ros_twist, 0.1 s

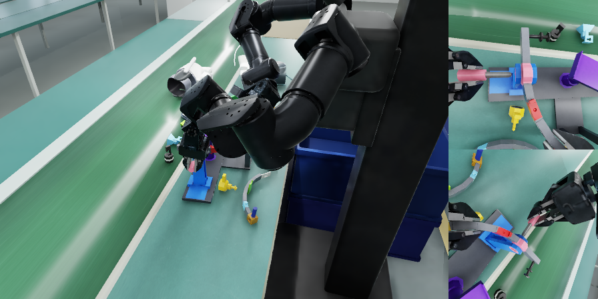R 270 89 166, 46 54 -71, 76 -66 -1, 13. L 361 225 155, 20 -24 -95, -98 -9 -18, 17. Camera 52 989 788, 21 -79 -57, -97 -26 0

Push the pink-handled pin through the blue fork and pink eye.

right_twist: {linear: {x: 0.003, y: 0.001, z: -0.026}, angular: {x: 0.00, y: 0.00, z: 0.00}}
right_gripper: {position: 0.000}
left_twist: {linear: {x: 0.000, y: 0.000, z: 0.000}, angular: {x: 0.00, y: 0.00, z: 0.00}}
left_gripper: {position: 0.001}
